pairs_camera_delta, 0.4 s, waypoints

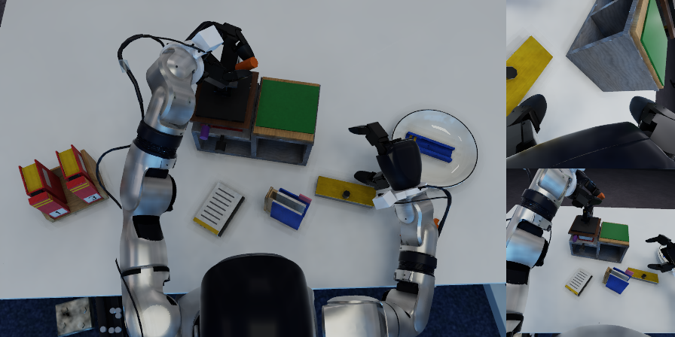R 200 -32 821, -67 -21 71, -22 -85 -47, 86, tips -18 32 129, -21 132 127, -49 43 59. L -10 -171 709, 83 32 45, 16 -92 36, 17, tips 6 69 125, 7 94 132, 46 40 57. Camera 849, 0 -36 -93

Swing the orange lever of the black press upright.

R: position x=+6 y=+20 z=-9 rotation rx=+6.5 ry=+14.3 rz=-12.0 grip=-22 thumb thumb_x=+2 thumb_y=+10 thumb_z=+1 index index_x=+2 index_y=-8 index_z=+1 | L: position x=-22 y=-10 z=-15 rotation rx=-2.1 ry=+17.2 rz=-7.7 grip=-6 thumb thumb_x=+0 thumb_y=+0 thumb_z=+0 index index_x=+0 index_y=+0 index_z=+0
